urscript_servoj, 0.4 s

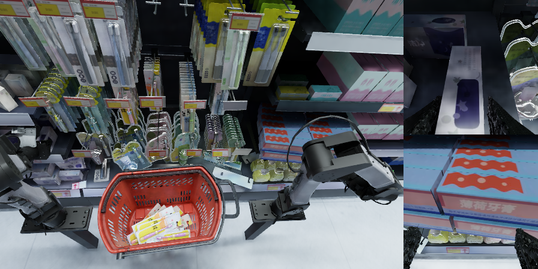R joints -94 79 47 -65 -62 -98, 137 -602 118, 89 -1 -46, -2 -100 -1, 93. L joints 40 77 14 27 33 24, 291 520 35, 87 1 -49, 0 -100 -3, 45. Camera -256 -6 804, 60 -12 -79, -7 -99 9
servoj([-1.6419, 1.3850, 0.8163, -1.1288, -1.0866, -1.7058]) # right
rq_move(1) # right
servoj([0.6985, 1.3447, 0.2495, 0.4683, 0.5717, 0.4107]) # left
rq_move(132) # left

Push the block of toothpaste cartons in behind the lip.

rq_move(0) # right
servoj([0.6925, 1.3470, 0.2452, 0.4972, 0.5434, 0.3922]) # left
rq_move(23) # left
